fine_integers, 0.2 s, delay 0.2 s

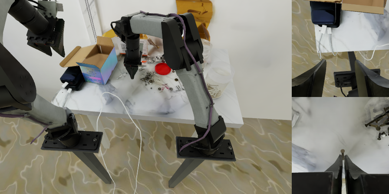R 320 54 57, 6 2 -100, -6 -100 -3, 3. L 230 311 238, 45 -5 -89, -8 -100 1, 46. Camera -217 -28 571, 62 2 -78, 5 -100 2
31963,5409,5667,-31156,889,-939,304,22969,31052,23773,30255,-1232,7229,4560

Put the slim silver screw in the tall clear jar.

35642,-5008,16727,-31303,2243,-3479,0,22960,31048,23784,30247,-1238,7218,4553
